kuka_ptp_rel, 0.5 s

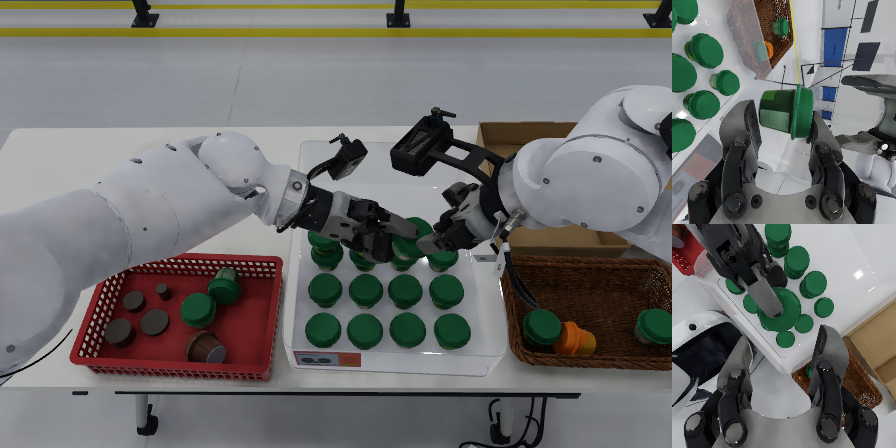R joints 16 -44 -5 -100 5 4 60, 490 -99 288, 32 39 -86, 78 -62 1, 68. L joints -9 -81 45 -47 -99 -28 -59, 510 -58 232, -10 -92 -38, -17 -36 92, 52. Camera 153 18 773, 57 2 -82, 1 -100 -2

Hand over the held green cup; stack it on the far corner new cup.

R: GRIP(66.3)
L: PTP_REL {A1 0.10, A2 -0.01, A3 -0.02, A4 0.25, A5 -0.06, A6 -0.03, A7 -0.16}
L: GRIP(42.0)
